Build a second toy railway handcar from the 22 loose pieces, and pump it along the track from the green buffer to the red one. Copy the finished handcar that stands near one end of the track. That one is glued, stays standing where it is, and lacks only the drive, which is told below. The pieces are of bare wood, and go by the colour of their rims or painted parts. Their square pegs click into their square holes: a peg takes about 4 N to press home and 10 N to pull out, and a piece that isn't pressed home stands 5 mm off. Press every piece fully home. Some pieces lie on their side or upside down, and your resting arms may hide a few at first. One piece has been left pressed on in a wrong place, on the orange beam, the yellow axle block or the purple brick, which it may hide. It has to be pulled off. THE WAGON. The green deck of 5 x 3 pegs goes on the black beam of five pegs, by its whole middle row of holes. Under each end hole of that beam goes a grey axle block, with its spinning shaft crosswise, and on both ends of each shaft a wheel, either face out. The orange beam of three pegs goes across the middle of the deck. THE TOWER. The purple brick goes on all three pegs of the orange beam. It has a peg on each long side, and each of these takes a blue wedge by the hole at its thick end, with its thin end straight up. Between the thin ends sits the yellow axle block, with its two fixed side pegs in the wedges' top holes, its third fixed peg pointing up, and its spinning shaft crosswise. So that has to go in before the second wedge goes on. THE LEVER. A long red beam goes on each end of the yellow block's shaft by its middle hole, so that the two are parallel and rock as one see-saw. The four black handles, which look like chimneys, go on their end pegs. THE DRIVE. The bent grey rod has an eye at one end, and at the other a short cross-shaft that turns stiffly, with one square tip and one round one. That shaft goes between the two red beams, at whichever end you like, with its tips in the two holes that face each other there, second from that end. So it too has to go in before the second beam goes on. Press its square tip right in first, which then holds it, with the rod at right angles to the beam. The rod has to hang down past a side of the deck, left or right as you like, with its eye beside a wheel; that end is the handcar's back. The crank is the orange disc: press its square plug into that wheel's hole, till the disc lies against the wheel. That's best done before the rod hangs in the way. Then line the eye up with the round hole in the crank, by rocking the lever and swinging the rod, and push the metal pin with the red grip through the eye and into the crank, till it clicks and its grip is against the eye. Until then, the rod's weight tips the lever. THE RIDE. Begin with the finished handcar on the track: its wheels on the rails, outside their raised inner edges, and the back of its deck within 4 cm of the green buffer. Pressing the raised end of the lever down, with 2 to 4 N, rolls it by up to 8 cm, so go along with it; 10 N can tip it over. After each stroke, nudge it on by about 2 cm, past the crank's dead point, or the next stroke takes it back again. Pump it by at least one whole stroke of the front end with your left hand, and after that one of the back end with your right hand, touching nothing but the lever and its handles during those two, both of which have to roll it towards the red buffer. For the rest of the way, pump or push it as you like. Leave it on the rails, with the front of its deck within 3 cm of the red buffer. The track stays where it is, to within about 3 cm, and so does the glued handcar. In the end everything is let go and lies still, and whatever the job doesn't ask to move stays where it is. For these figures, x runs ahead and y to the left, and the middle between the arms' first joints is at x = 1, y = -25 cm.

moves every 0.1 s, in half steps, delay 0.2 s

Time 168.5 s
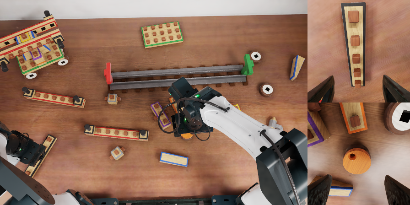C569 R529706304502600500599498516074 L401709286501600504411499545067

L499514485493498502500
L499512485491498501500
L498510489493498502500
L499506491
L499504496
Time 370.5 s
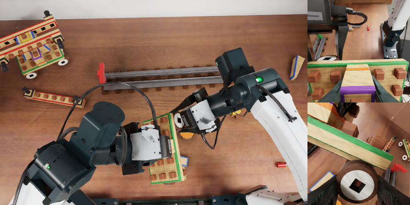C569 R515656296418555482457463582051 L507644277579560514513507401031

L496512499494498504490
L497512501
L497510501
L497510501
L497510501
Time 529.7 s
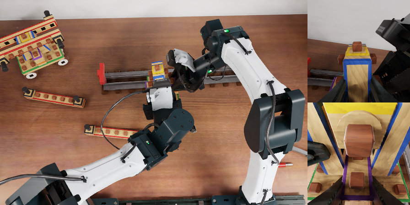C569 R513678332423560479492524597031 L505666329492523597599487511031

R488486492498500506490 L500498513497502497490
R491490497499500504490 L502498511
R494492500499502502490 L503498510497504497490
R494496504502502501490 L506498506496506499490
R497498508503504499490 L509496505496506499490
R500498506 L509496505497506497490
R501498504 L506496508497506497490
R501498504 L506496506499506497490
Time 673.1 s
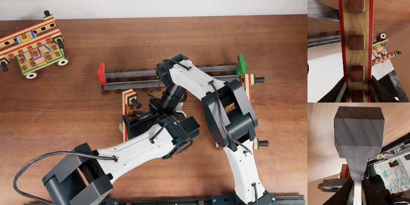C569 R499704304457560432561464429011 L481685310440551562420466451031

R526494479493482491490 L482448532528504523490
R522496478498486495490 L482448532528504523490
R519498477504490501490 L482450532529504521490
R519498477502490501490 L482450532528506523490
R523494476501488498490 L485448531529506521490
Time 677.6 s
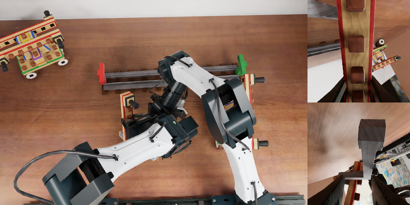C569 R500705307454560434557463426038 L479688307440558555421462453031

R491484490501496504500 L507468517521502501490
R497476501501496504500 L505472517519502500490
R506470513502496505500 L503478516515500499490
R515468524504496506500 L502482511511500500490
R523472531505496504500 L503488510509500499490
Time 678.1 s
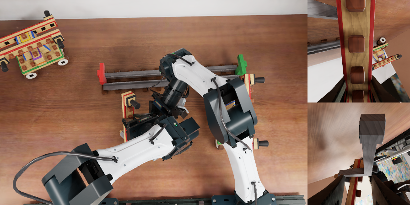C569 R500702308454559434557462427038 L480686308440555559420463453031

R521488526 L504492506
R517508519 L505496504
R513520505 L504498501
R512520502
R512522502
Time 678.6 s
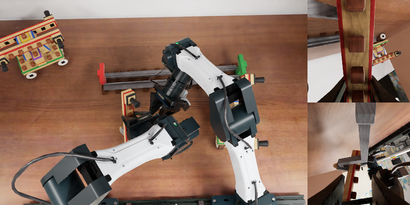C569 R501695311452559435558466426038 L480684309440552561420466451031

R512522502
R510522501
R508520501
R504518499
R503512499
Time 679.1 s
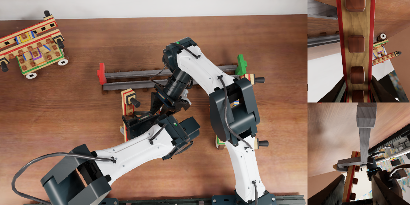C569 R502696312453560435559466427038 L480684309440552561420466451031

R501506498
hold
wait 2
R524492515508504503500
R550484532515506505500
R589472548529510508500
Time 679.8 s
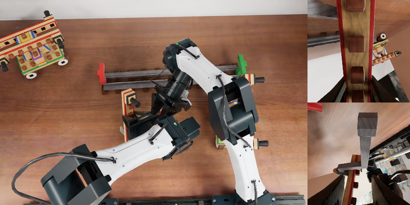C569 R503698312454560434559465427038 L480684309441552561420466451031

R616458555541510510500
R615444546546508508500
R604444536545504505500
R561462513531498502500 L498516495487490489490
R527478497518494502500 L496530488476482479490
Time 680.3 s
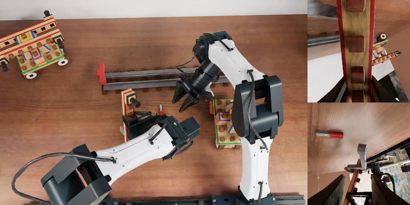C569 R524693324445568452551482416038 L480684309441552561420466451031

R505486491510494501500 L500550477461466461490
R499484491508494501500 L501568466448454448490
R498484493508496501500 L517576464448444431490
R498484493508498501500 L535582461451438422490
R498484493508498501500 L554576468456434415490
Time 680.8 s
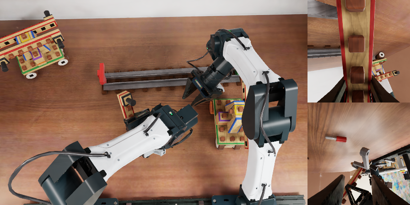C569 R528693324445570455552486416038 L481690307448577538423477441031

R498486495 L568566475459430410490
R497492497 L575552484461434412490
R494500498 L576540488462438415490
R495504496 L564546486466452433490
R496502499 L550556484469466449490
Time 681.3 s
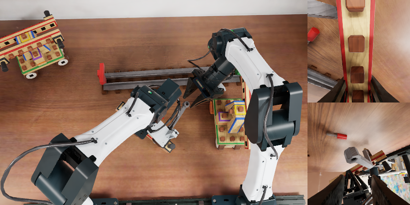C569 R528690324445572457552490415038 L492700307489599508447501415031

L529568472472480471490
L509574467474490484490
L497562465477494494490
L493546470480496497490
L494534475484496499490
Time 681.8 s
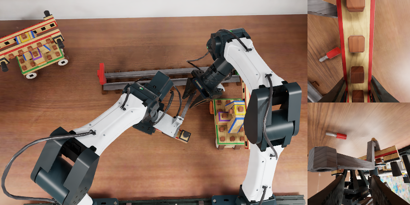C569 R528691323445572457553490416038 L499706308510599503460506409031

L493532477484496499490
L493532477484496499490
L493532477484496499490
L492528480487498500490
L496516488492498499490
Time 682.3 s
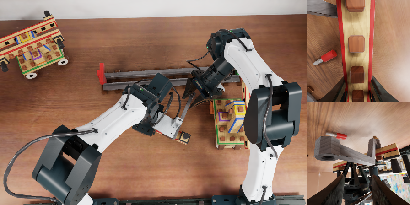C569 R528691323445572457553490416038 L499708307510599499461503408031

L499506496
hold
hold
hold
hold
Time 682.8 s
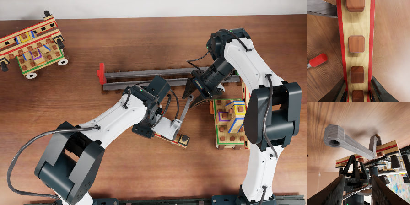C569 R528691323445572457553490416038 L498710305511599495462500408031

L498500499502500501537
L498500499500500500537
L498500499500500500529
hold
hold
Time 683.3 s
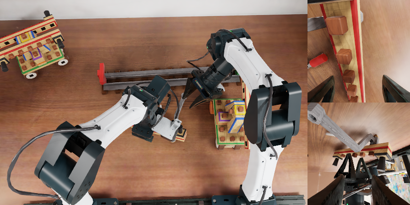C569 R528691323445572457553490416038 L498710305511599495462500407067

hold
hold
R512480513508502501500 L496472501
R525460526518506502500 L491444501
R532414541537506504500 L520406505505494491500
R537370551552508508500 L554370517517488476500
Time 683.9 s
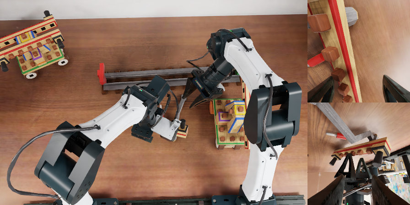C569 R528690324445572458553491416038 L496710303508599491463495407067

R538334549567508508500 L612378518520474454500
R535322540571506508500 L651402504515464439500
R541326523568506505500 L673424497496460431500
R547334512564508503500 L671430494481458428500
R562344498564510499500 L659432511472462429500
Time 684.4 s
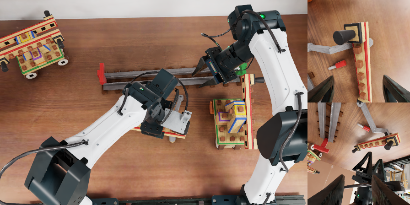C569 R533660333440580492548528417038 L515694306534594503477511403067

R572346489565512497500 L653436524467470431500
R592358479563518490500 L633470521469482449500
R607366474560522485500 L614498512474490465500
R628394466552528478500 L587512499481496481500
R642420465545532473500 L569514496489498488500
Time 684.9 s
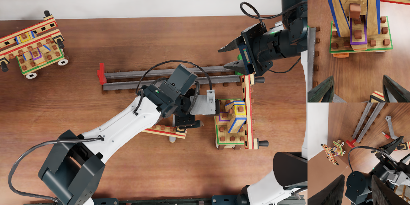C569 R548630331443576531541559430038 L542688312567574502499504400067

R650478472523534472500 L547496499496500492500
R649522480504534472500 L534484501500500494500
R625588493476526483500 L526476505503500492500
R605634503455518495500 L524476504505502493500
R577660504444510508500 L522478503505502493500
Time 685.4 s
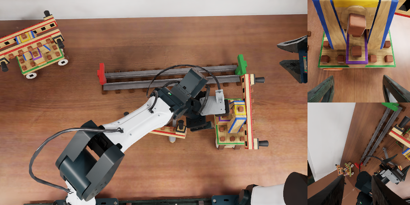C569 R576624325466577554533564430038 L547693311568573499501497400067

R560674504439506517500 L523478502504504495500
R543672492438504521500 L518482502504502495500
R532660481440504521500 L513490500
R532628469451506519500
R537602460461508516500
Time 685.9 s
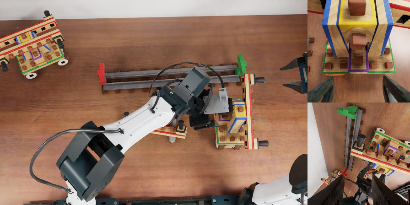C569 R587654325459588523524535409038 L550690311570571500500499400067

R530564468476506509500
R517538481486502504500
R506524487492500504500
R504522489492500504500
R505520491492500504500
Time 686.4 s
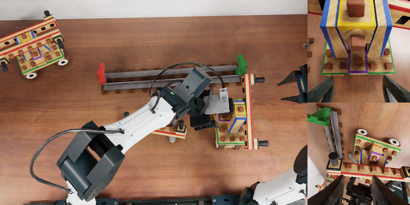C569 R591665322456589513519523405038 L550690311570571500500499400067

R505518491492500504500
R505516493495502502500
R504514495
R503508499
hold
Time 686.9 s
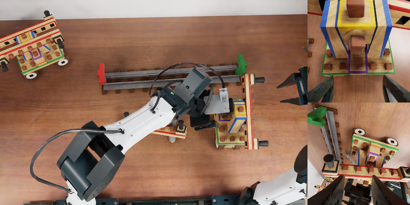C569 R591667320454588510519520404038 L551690311571571500500499400067

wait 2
L510512501
L521520501
L517522500
L515522499
L514516503
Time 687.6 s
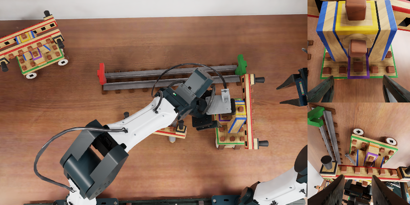C569 R591667320454588510518520404038 L553693311571571499499499400067

L515514505
L509512503
L509510505
L509510505
L509510505
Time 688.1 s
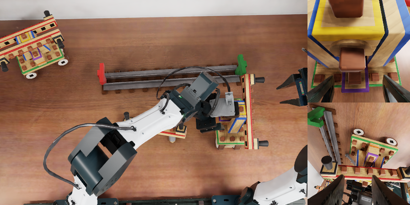C569 R591667320454588510518520404038 L556695310571571499499499400067

L507512505
L507512505
L504506506
L501504504
L500500506
